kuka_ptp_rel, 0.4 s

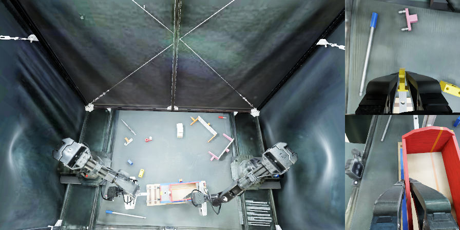R joints 36 -3 46 -101 28 120, -169 -75 138, -5 84 -54, 100 8 3, 5. L joints -25 2 28 -8 71 153, -149 221 92, -3 26 -97, 100 8 -1, 8. Camera -229 15 1235, 45 -1 -89, 2 -100 2

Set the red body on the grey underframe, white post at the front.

R: PTP_REL {A1 0.42, A2 -0.09, A3 0.62, A4 -2.23, A5 1.04, A6 2.76}
R: GRIP(0.0)
L: GRIP(0.0)
